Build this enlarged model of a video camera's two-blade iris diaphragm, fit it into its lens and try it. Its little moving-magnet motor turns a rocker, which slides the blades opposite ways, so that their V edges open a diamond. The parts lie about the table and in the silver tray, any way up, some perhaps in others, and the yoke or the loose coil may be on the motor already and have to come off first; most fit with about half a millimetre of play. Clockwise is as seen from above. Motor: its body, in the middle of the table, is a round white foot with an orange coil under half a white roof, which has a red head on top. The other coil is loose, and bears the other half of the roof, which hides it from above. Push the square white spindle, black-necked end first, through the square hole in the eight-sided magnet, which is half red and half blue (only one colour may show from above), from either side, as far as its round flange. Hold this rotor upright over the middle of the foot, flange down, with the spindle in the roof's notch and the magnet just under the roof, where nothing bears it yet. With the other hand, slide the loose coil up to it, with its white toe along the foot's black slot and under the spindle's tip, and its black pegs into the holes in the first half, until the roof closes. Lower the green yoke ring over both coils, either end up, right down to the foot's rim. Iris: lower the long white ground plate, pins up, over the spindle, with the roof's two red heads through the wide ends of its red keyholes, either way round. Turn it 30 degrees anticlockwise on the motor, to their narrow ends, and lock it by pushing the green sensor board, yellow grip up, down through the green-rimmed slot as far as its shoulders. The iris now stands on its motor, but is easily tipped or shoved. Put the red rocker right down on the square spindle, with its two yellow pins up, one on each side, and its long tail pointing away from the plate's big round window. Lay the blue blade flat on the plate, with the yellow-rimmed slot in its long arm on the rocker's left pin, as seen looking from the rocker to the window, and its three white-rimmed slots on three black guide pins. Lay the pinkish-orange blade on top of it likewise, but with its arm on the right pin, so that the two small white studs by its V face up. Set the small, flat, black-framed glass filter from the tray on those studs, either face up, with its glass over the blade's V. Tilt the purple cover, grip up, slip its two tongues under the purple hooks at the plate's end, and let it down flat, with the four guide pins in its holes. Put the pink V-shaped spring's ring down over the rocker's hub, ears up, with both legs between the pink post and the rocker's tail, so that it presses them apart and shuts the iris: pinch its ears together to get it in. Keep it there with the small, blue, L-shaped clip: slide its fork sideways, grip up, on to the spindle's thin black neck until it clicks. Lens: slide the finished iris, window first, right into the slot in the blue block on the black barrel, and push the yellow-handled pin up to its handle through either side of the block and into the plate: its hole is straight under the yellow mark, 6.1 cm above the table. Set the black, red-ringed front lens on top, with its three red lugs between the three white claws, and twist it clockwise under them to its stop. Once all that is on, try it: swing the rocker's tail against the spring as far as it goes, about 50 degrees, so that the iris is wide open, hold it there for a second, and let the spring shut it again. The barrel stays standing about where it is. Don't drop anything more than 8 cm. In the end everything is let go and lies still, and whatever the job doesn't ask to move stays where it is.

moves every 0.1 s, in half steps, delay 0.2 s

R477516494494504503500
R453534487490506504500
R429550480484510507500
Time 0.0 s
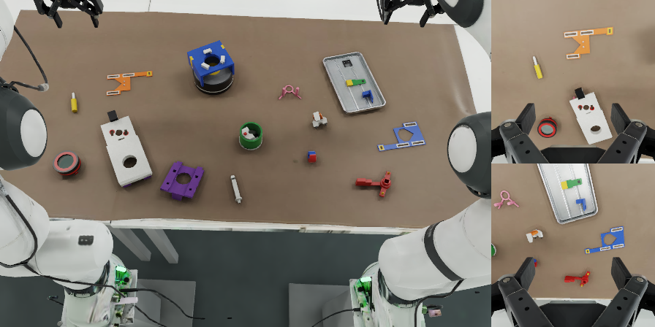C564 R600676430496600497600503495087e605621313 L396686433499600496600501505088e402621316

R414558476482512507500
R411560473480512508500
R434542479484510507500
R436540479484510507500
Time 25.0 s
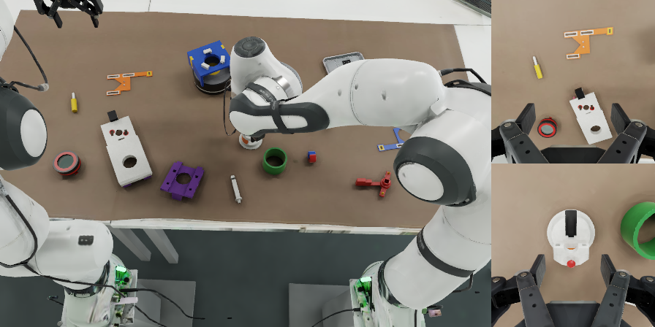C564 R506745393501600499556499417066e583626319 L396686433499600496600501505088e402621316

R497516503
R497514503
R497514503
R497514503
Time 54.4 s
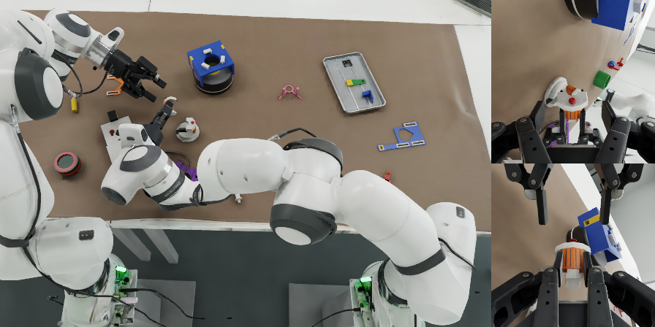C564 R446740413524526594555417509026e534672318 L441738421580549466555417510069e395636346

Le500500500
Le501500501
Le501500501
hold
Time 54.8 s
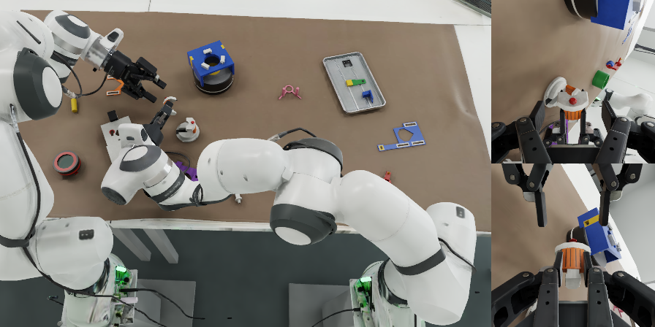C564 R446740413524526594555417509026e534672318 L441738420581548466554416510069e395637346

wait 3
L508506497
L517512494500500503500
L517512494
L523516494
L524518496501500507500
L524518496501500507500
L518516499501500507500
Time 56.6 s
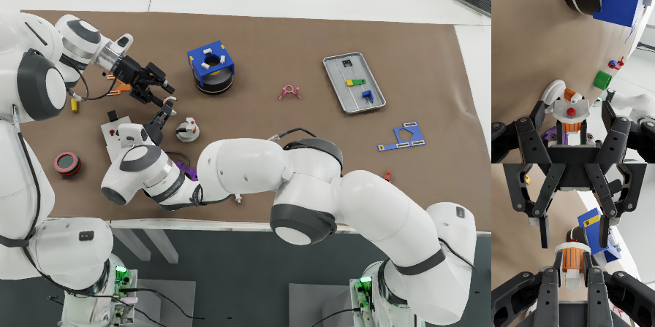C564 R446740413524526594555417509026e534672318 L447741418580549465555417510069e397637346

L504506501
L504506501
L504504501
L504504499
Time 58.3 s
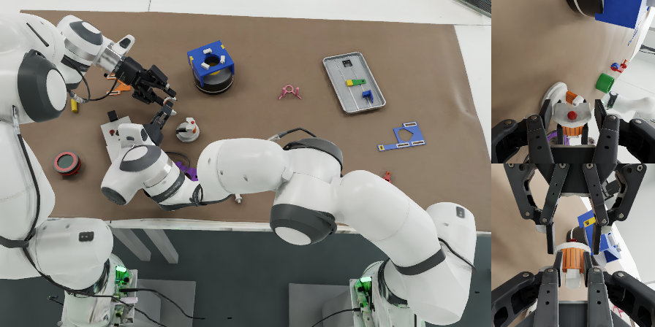C564 R446740413524526594555417509026e534672318 L448742418579551466556418509049e398636345

L501500499499500499460
L501500499499502499460
hold
hold
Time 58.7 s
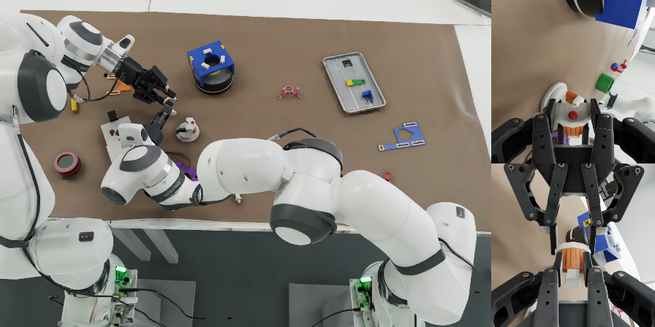C564 R446740413524526594555417509026e534672318 L448742418579551466556418509043e397636345

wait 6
R501500501500500500514
R501500501500500500511
R500500503500500500511
R500502503500500500505 L500502503
L496502510
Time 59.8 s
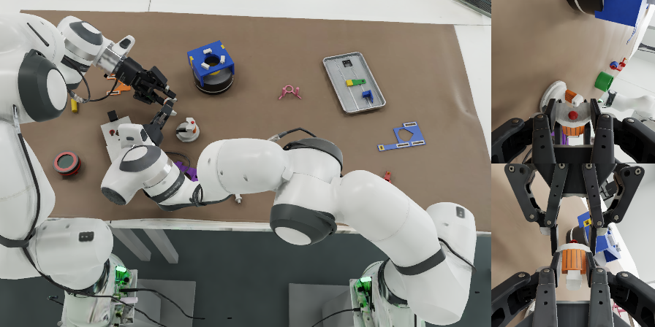C564 R446740413524526594554417509035e534672318 L448742417580549465555417510043e397636345

L494502511
L494502508
L494504506
L496504504
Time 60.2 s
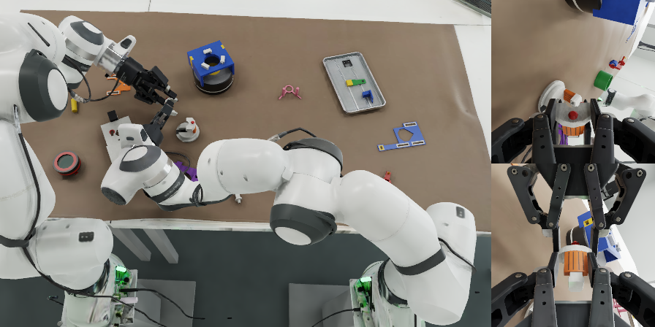C564 R446740413524526594554417509037e534672318 L449742417580549464555417509043e398636346

L494504503
L496504501
hold
hold
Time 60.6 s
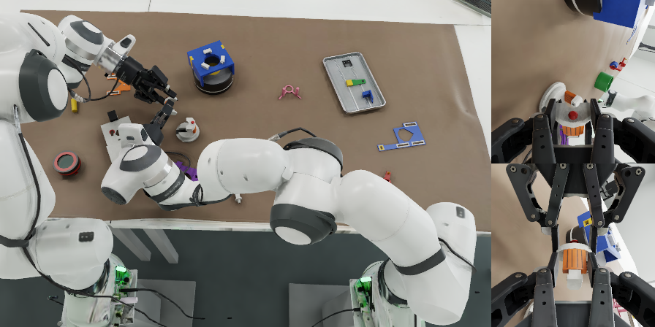C564 R447740413524526594554417509037e534672318 L448742418579550465556417509043e398636346

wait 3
R496498487
R492494475
R487488450
R483480429
R490474417499502504500
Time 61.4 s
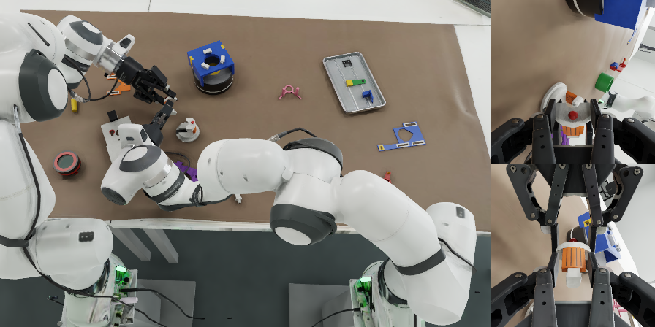C564 R446740413524526594554417509037e534672317 L448742418579550466556417509043e397636346

R503468412496506510500
R538466425491510520500
R575464439489512528500
R589466456490512527500
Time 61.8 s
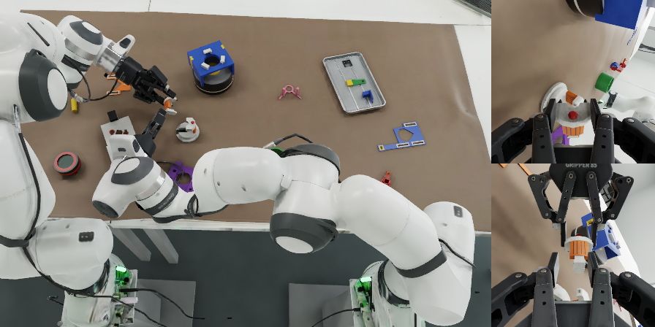C564 R442738403522527594556418511037e534670314 L448742418579550466556418509043e397636346

R606468465486512528500
R613472466483510531500
R612476468484510532500
R619476466484510532500 L497498500511502497490
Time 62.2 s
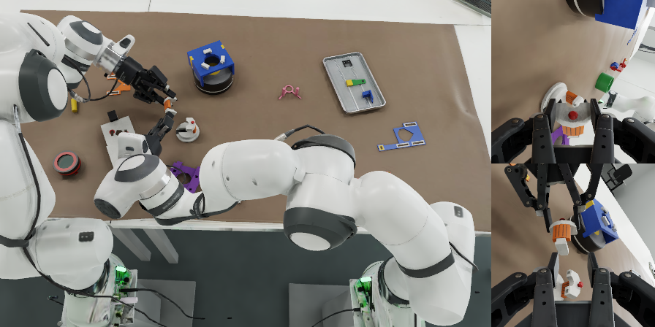C564 R450734399524534591567427510037e539659313 L448742418579550466556418509043e397636346

R623476465484512532500 L492498503521506493490
R619478464484512532500 L489498503527508490490
R619478464484514532500 L487494504531510489490
R622476464484516532500 L487492504535510487490
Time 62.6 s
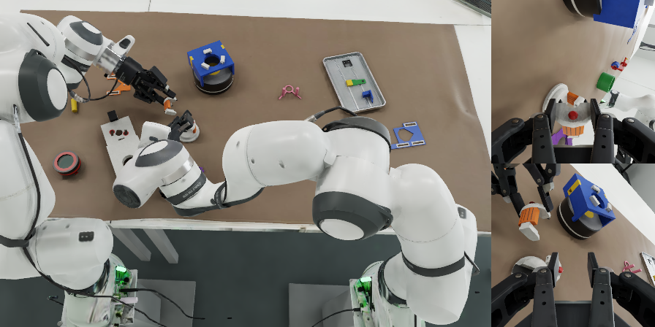C564 R462731398522544587578439511037e550645313 L448743418580550466555416504043e397636346

R616478464486516531500 L489490506535508487490
R617478465486516531500 L490486504538508487490
R619478464484518532500 L491484506538508487490
R615478465484516530500 L493482507537506486490
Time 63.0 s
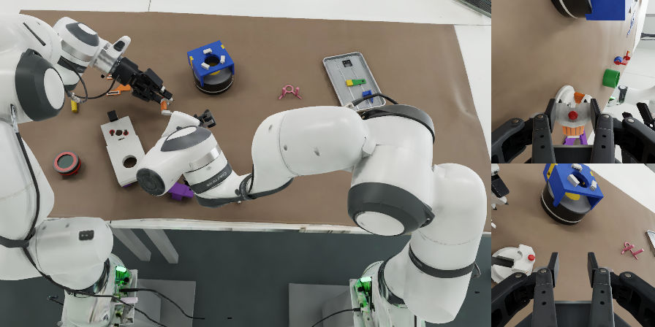C564 R476728397521554582588453509037e562634311 L445743419580551469550414488043e396636345

R616476466484518530500 L493482507537506486490
R619476466486520531500 L494482508537506486490
R615478468487520530500 L494482508537504486490
R617478468486522528500 L494482508538506487490
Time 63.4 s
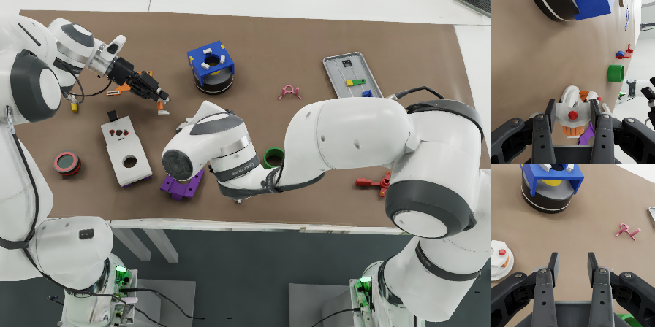C564 R489725396519563575594466504037e574626308 L443743420581552472544415470043e395635344

R619480466486522528500 L494482508538506487490
R612480468487522527500 L494482508538506487490
R615480468487524527500 L493482510538506487490
R616480466484524527500 L493482510538506487490
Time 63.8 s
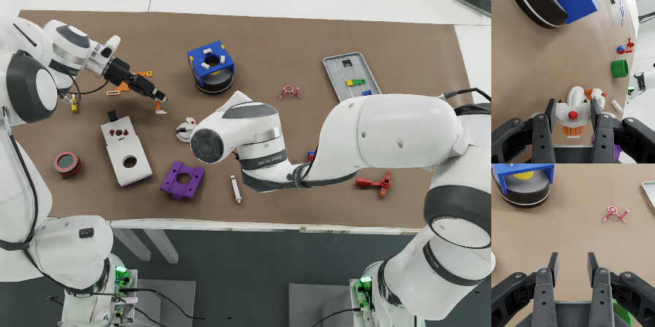C564 R503722395517571568598479497037e586621303 L441743421582552476538420453043e394634342

R609482468486524525500 L493482510537504489490
R612482468486524525500 L493482510540504489490
R612482468484522524500 L493482510540506489490
R606484468484520521500 L494482508538506490490
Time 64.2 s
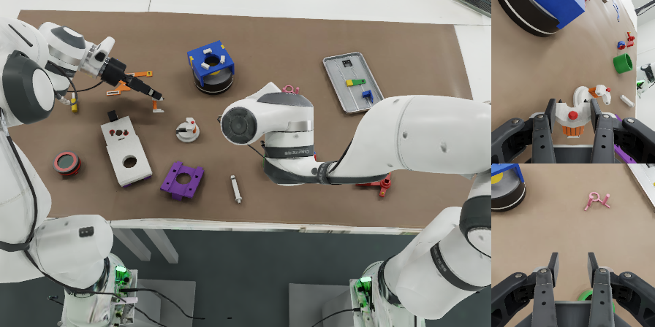C564 R516718394516578561598492485037e597618297 L439742422583552481531428438043e394633341

R609482468483520520500 L493482510538506490490
R610482466482522521500 L494482511540506492490
R603484465483520520500 L494484511540504492490
R605484466483522520500 L493484510540504492490
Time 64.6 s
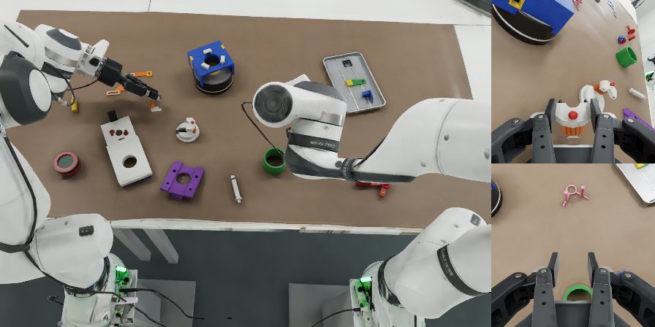C564 R530715394514584552596501472037e608617290 L437742423584552485525438425043e393632340

R606486465483522520500 L493484510540506492490
R602488464483522517500 L491484508538506493490
R605486461482524516500 L491484511541506493490
R606486459482524516500 L491486511541506493490
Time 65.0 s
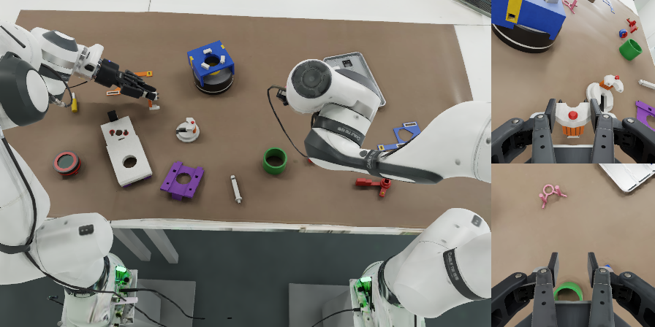C564 R544712394511589544591509460037e617618284 L435742424585552489518452414043e393632338

R599486461480522514500 L493486510540504494490
R601488459480524514500 L493490510540504494490
R601488459480524514500 L494492511540506494490
R592490459480524514500 L496494510540506494490
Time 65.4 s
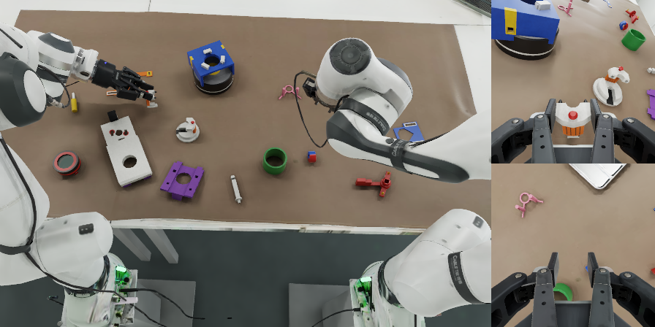C564 R558709393509593535584512446037e624620279 L433742425585552494513468406043e392631338

R592488459479524513500 L497496508540506494490
R595486459479524513500 L500498508541506496490
R586484462479524513500 L501500507540504497490
R588482466479524513500 L503494506528500497490
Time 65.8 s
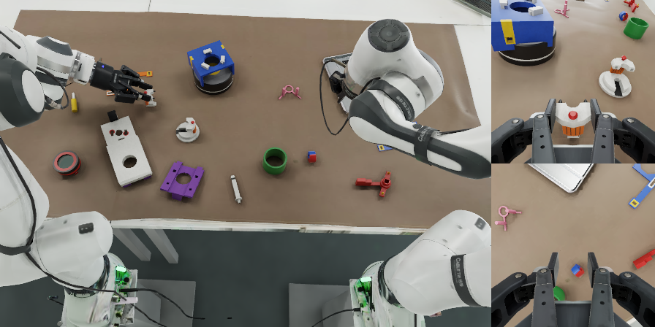C564 R572707392507596525574512434037e629622274 L431743425586551498507485401043e391631337

R588480466477526511500 L503490506517498497490
R581480468479524510500 L503484506511496497490
R571482469480520508500 L503482508508496497490
R557484469483516508500 L503482508508496497490
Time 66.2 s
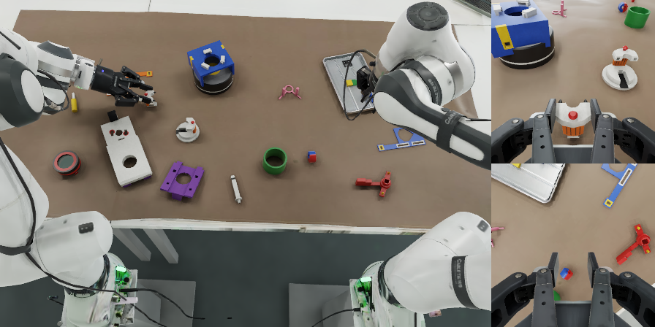C564 R586705391504599515562510422037e631623271 L431745425586551501503496400043e391631337

R545486469484514507500 L501484507508496497490
R535490470486510506500 L501486504507496499490
R523492472490506504500 L500492500
R517494475490504504500 L501496499
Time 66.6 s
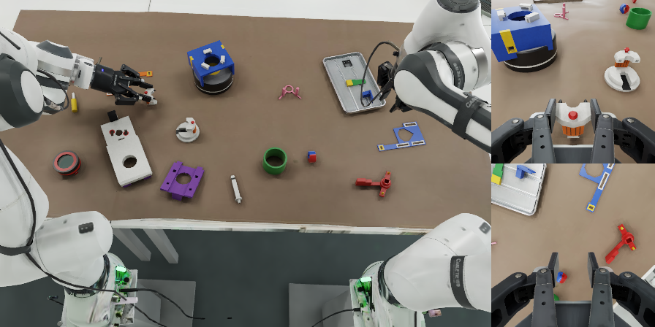C564 R596702390502600509553506415037e631624270 L431744426586550503504498400043e392630336

R514496475490504504500
R514496475489504503500
R516496476489504503500
R516496476489504503500
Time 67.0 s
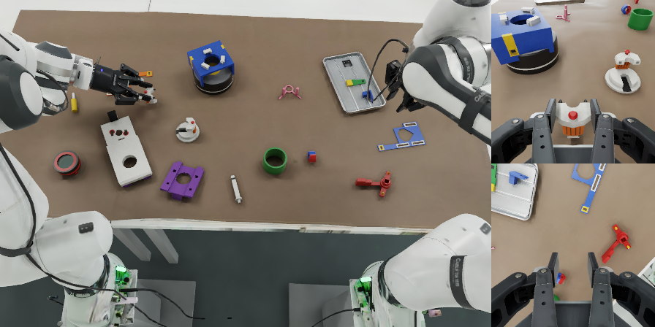C564 R599701389501600506549505413037e631624270 L432743426586550505505500400043e392630335

R516498479489504503500
R510500479492502503500
R504502482493500501500
R499502482493498501500
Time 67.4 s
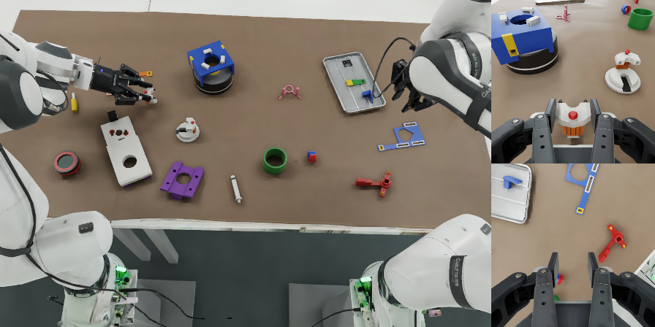C564 R602700389500600504547503412037e631624270 L432743426586550505505500400043e392630335

R496502482493498501500
R496502482493498501500
R497502480493498501500
R499502484494498500500
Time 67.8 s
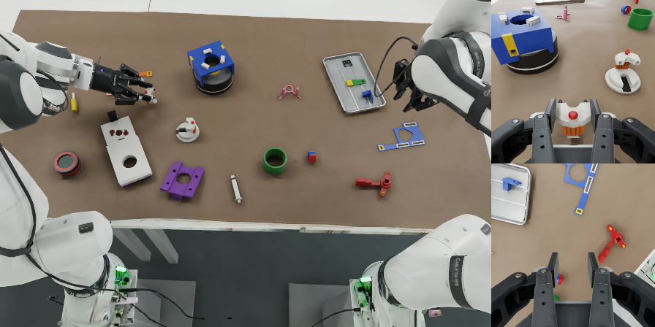C564 R603700388500600503546503411037e631624270 L432743426586550505505500400043e392630335

R499500490
R499500496
hold
hold
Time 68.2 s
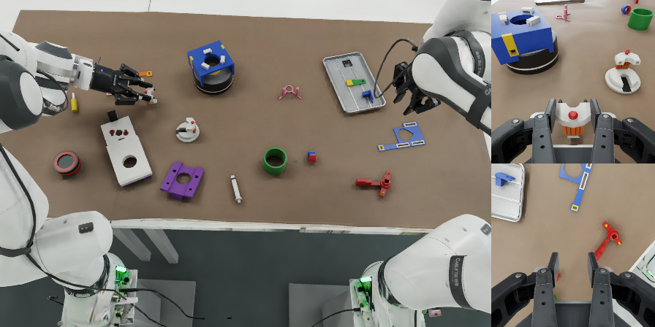C564 R603701387499600501546501411037e631624269 L432743426586550505505500400043e392630335

hold
hold
hold
hold
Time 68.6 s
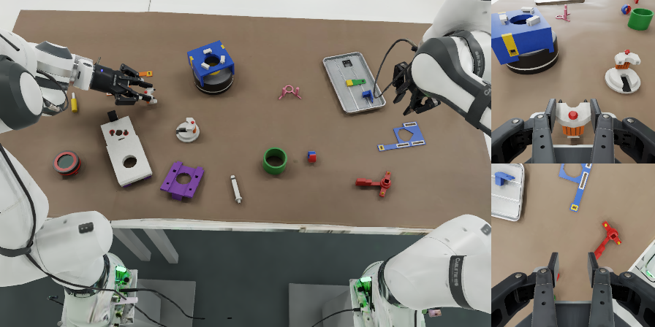C564 R603701386500600501547501412037e630624269 L432743426586550505505500400043e392630335

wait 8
L500508500
L500514500
L500518500
L499520501
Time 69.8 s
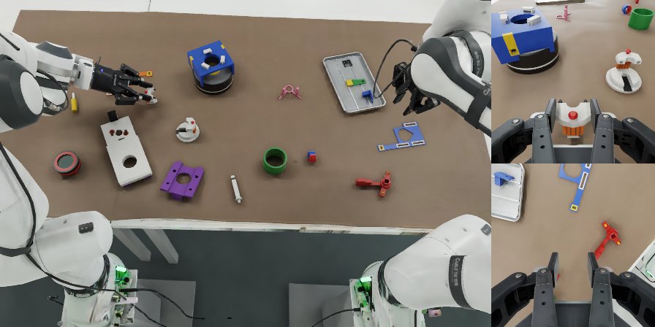C564 R603701386500600500547500412037e630624269 L432743426586550505505500400043e392630336

L500520503
L500518503
L500516503
L500514503
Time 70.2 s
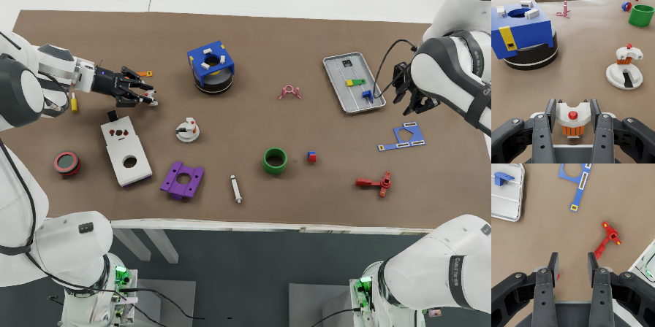C564 R603701386500600500547500412037e630624269 L431746426586550504505500400043e391631337

L500510503
L500506503
hold
hold
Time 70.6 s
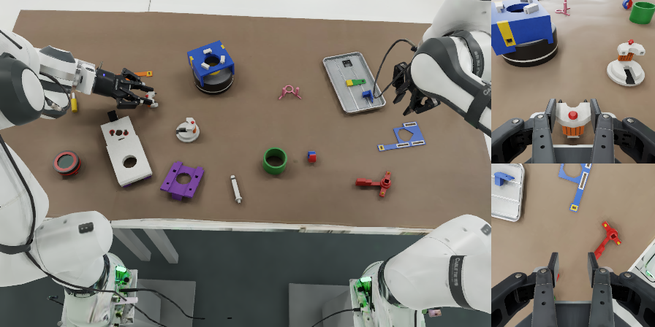C564 R603701386500600500547500412037e630624269 L431748426587550504505500400043e391632338

hold
L500500500500498500514
L500500500500498500510
L501500499500500500510
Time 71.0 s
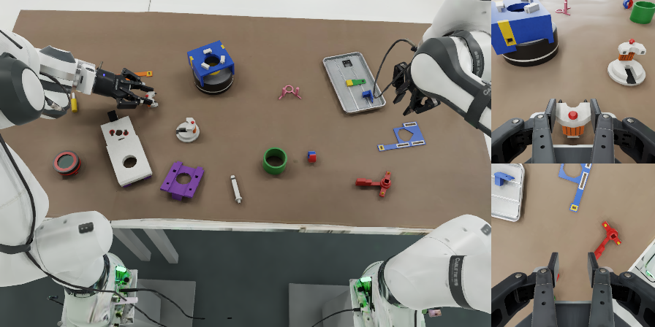C564 R603701386500600500547500412037e630624269 L431748426587550504505500400043e391632339

L500500497500500500506
L500500497
L500500497
L500500497
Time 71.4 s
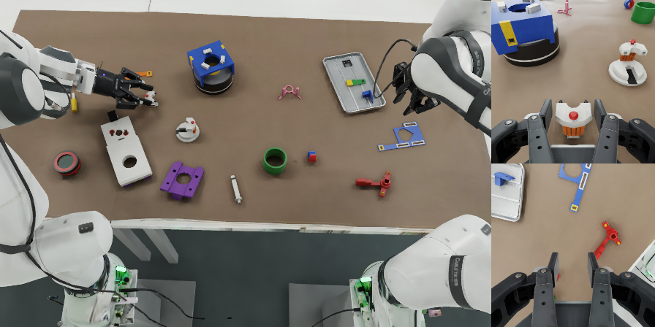C564 R603701386500600500547500412037e630624269 L431748427587550505506500400053e391632339

L500500497
L500500497
L500500497
L500500497
L500500497
L500500497
L500500497
L500500497
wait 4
L494496500
L487492499
L470482499
L452472497
L441458491501502501500
L436446484501506504500
L465446459507516513500
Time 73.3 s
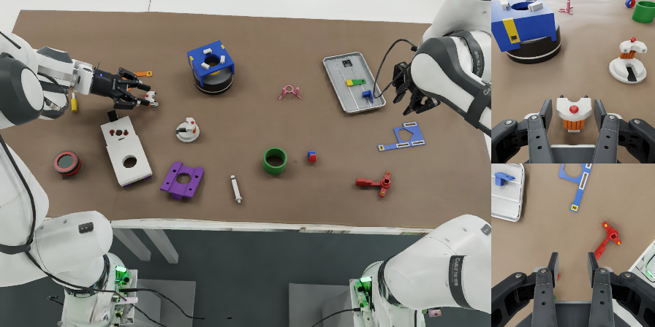C564 R603701386500600501547501412037e630624269 L428748427586550506507500400053e391631338

L495448435511524520500
L514458432511522520500
L537468418511524523500
L550480414511528525500
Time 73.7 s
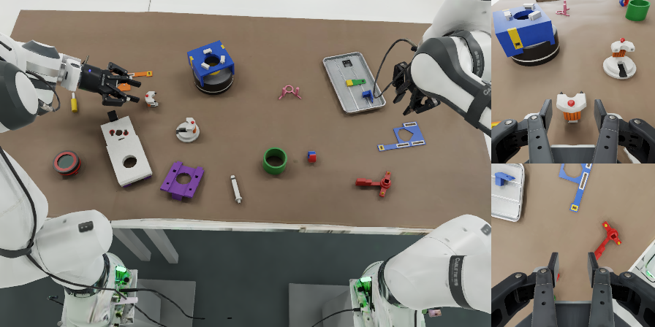C564 R603701386500600501547501412037e630624269 L424741424585553505503505400053e391628332

L553490417513528527500
L557494418514528528500
L557496418515528530500
L551496424514528528500
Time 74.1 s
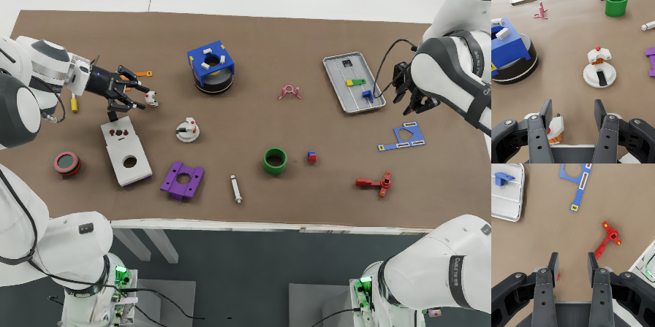C564 R603701386500600501547501412037e630624269 L432737415581559500491512401053e397623323

L551496424514530528500
L551498424514530528500
L548500429514530528500
L551500429514530528500
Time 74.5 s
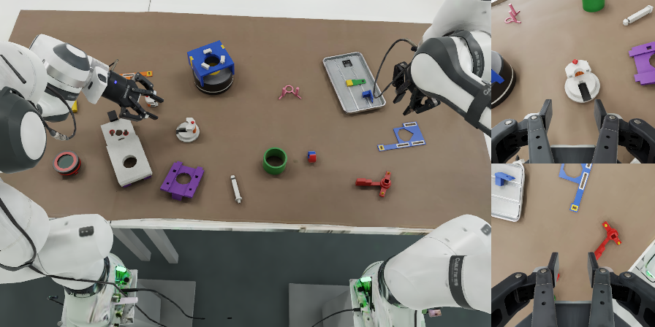C564 R603701386500600501547501412037e630624269 L443737405574567494477517404053e403620313

L553500428514532528500
L548500432514530525500
L548500432514532525500
L551502432513532527500
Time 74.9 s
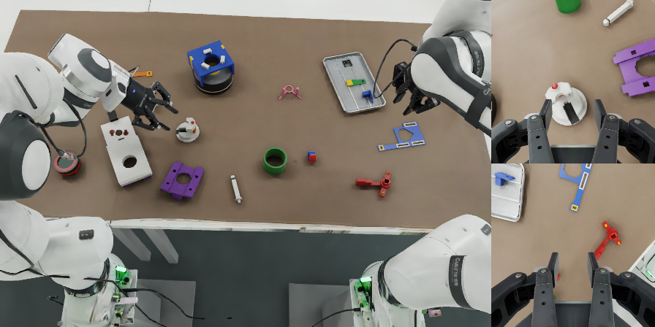C564 R603701386500600501547501412037e630624269 L453737396566575489461520410053e407619305

L547502436511530525500
L550502436511530525500
L551502438510532527500
L547502442508528525500
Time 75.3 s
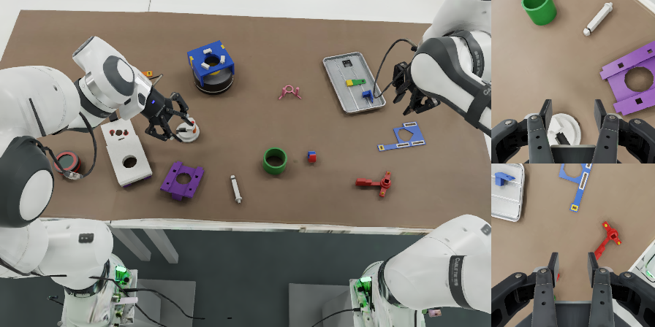C564 R603701386500600501547501412037e630624269 L463738386557581483445522419053e410619299

L550502442508528525500
L552502442508530525500
L548502446508528525500
L552502445507528524500
